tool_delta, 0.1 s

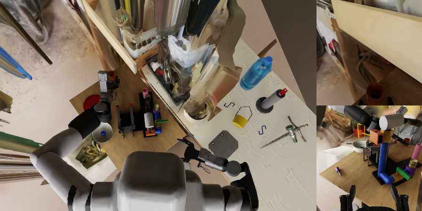R 102 1152 154, -89 26 36, 37 0 93, 70. L -233 1249 537, 2 51 86, 100 0 -3, 49. Camera 1223, 1 95 30, 100 -1 0

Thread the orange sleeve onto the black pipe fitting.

R500500500500500500500 L502501516500501500496
